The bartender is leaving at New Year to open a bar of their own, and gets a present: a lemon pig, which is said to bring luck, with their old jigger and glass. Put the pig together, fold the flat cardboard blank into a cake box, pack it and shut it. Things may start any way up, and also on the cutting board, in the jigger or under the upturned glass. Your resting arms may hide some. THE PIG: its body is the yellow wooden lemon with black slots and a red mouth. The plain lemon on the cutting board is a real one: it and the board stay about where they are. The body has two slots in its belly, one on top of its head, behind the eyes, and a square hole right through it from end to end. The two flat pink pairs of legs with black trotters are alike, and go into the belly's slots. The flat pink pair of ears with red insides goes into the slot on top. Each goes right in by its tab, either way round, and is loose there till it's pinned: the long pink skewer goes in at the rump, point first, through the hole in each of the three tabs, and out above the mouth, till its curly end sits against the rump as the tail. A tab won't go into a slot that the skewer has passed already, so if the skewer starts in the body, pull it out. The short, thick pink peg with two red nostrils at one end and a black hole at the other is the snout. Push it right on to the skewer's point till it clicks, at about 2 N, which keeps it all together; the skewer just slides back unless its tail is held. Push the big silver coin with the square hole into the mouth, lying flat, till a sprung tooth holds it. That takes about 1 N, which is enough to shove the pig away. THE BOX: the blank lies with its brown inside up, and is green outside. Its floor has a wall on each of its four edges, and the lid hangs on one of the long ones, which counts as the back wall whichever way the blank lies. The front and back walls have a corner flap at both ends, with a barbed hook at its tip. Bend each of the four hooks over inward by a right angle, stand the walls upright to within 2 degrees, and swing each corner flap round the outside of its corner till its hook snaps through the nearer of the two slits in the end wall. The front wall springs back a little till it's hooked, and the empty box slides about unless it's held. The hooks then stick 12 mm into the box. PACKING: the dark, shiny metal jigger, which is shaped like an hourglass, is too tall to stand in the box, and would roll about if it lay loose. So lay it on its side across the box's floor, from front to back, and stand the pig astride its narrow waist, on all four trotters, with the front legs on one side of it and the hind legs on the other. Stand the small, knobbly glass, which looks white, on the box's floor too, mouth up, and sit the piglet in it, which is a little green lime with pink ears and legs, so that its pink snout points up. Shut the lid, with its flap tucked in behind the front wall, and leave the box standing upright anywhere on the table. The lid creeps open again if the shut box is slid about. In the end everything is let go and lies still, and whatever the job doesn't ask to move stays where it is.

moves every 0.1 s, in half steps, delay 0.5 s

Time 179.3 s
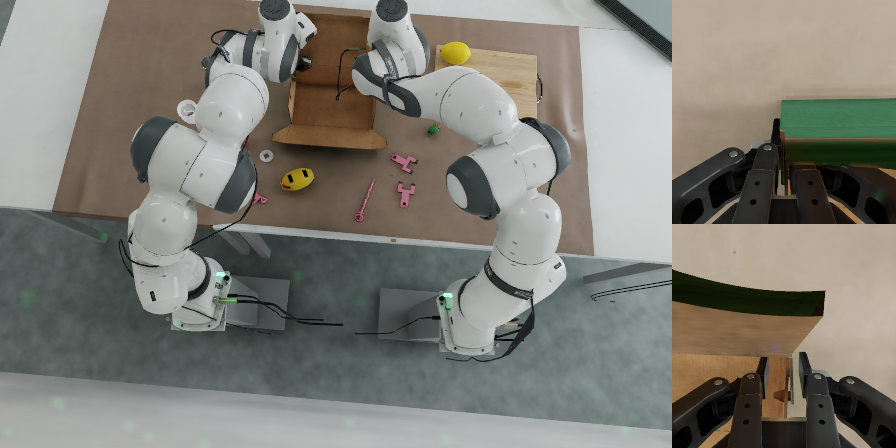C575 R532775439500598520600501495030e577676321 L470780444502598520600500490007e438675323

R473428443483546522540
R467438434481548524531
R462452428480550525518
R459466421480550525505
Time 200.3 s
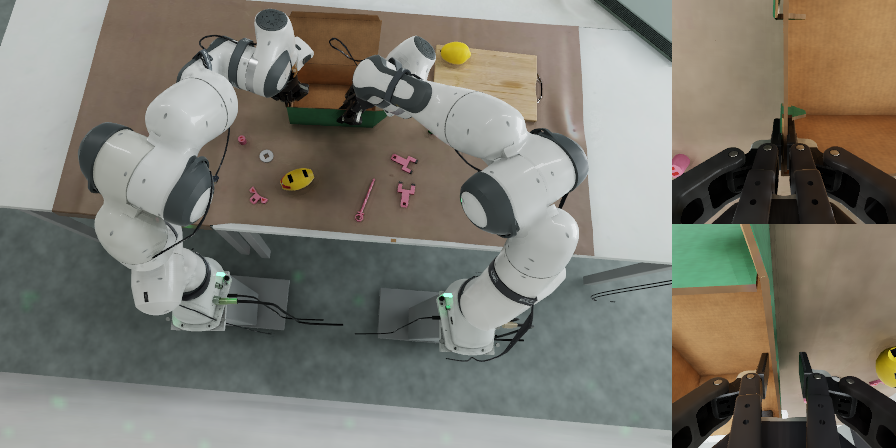C575 R504780407446584498493493400030e580669312 L467779417500600501600500494007e422665315

L499510497
R501506498 L499510497
R502482497 L499510497
R502458497 L499510497
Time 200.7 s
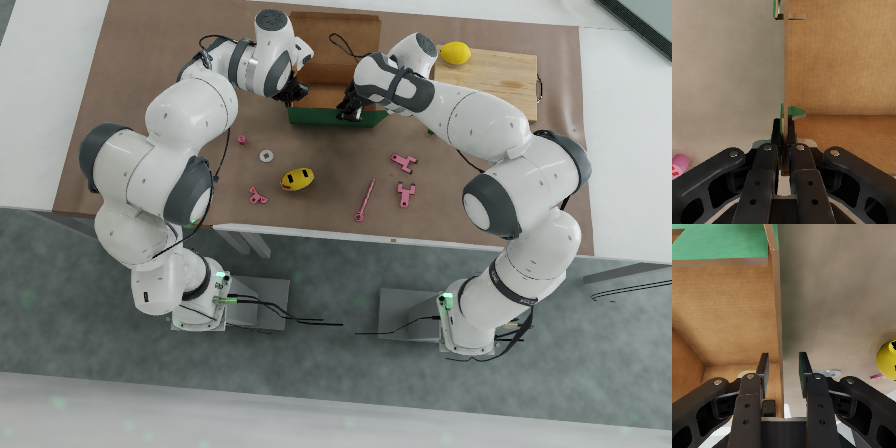C575 R504776408445583500493495400030e581669311 L467779417500600501600500494007e422665315

R502432497 L499510497
R503414495 L499510497
R519436494502484489507 L499510497
R532466495506470480507 L499510497
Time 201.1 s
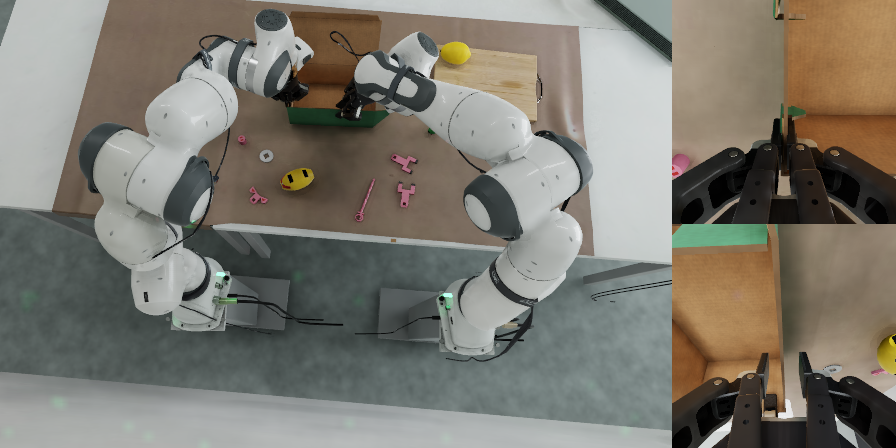C575 R503775409444583500492495400030e582668310 L467779417500600501600500494007e422665315

R542494499509460472514 L499510497
R545510504510456471507 L499510497
R545514509511452469514 L499510497
R545516512511450469507 L499510497
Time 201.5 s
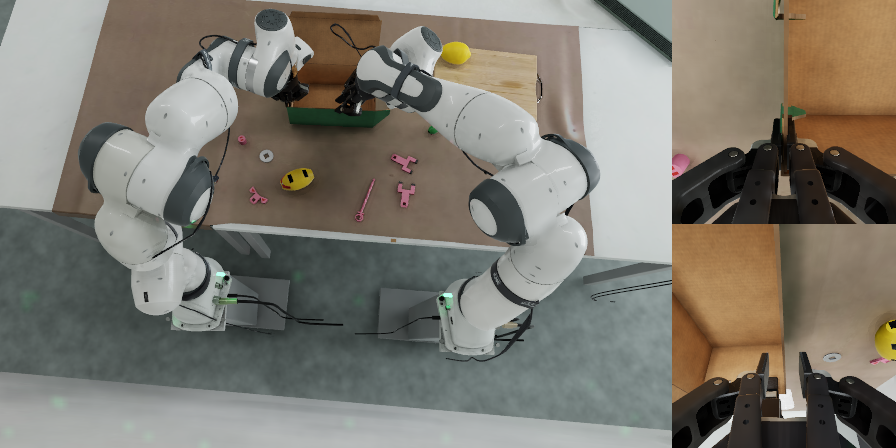C575 R503767409442582502493497400031e583667308 L467779417500600501600500494007e422665315

R545518516513450470514 L499510497
R545520519513450470507 L499510497
R545522519513450467514 L499510497
R547520520513450467507 L499510497
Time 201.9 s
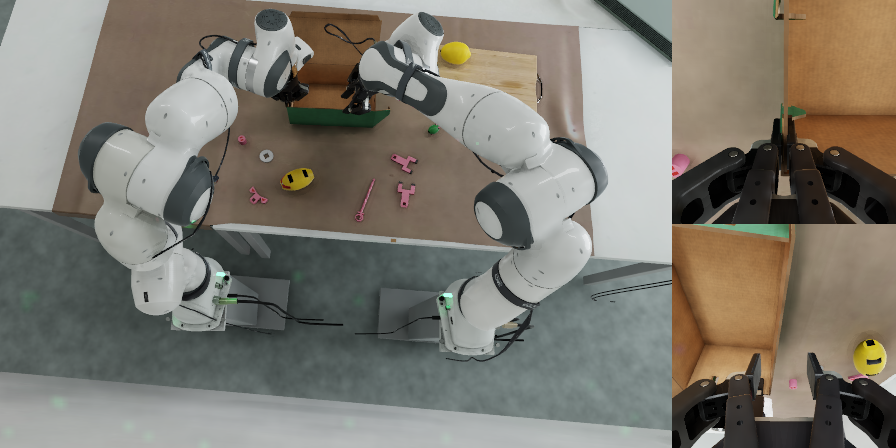C575 R508764407452588497510502400045e585665306 L467779417500600501600500495007e422665315

R547518520513450467514 L499510497
R545518519513450467507 L499510497
R544518518513450467514 L499510497
R544518518513450467507 L499510497
